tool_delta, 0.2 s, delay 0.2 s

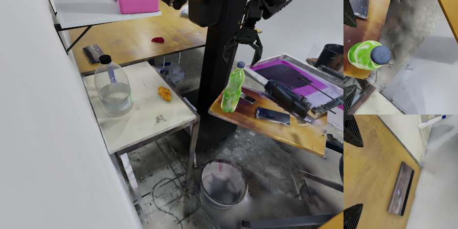R -342 405 1524, -42 58 -70, -85 2 53, 95. L 295 410 677, -15 82 -55, -96 0 27, 95. Camera 645, 0 71 70, 100 0 0

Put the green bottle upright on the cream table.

L497498539500500500500
